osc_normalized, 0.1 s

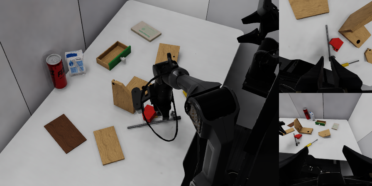R 97 -275 241, 84 14 -53, 14 -99 -3, 100. L 245 97 116, 9 -8 -99, 56 -82 12, 20. Camera -14 731 1023, 30 -57 -77, -89 -46 0

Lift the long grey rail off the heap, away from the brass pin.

[0.000, 0.000, 0.000, 0.000, 0.000, 0.000, -1.00, -0.009, -0.023, -0.037, 0.008, 0.017, 0.009, 0.61]
